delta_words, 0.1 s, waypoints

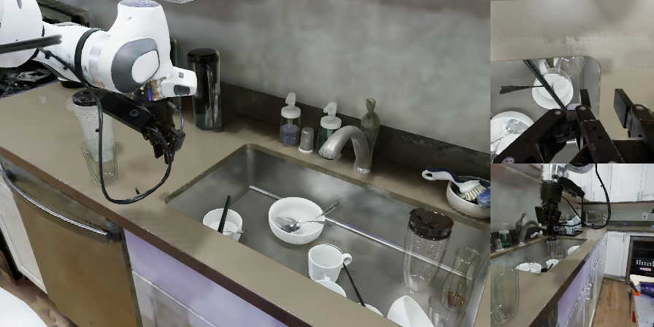R -187 471 785, -1 99 14, -79 -10 61, 30. Camera 623, 0 53 85, 100 0 0

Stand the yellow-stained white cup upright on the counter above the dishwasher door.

R right 43 down 16 near 14 tipnear 1 ccw 1 tipleft 1 close 1
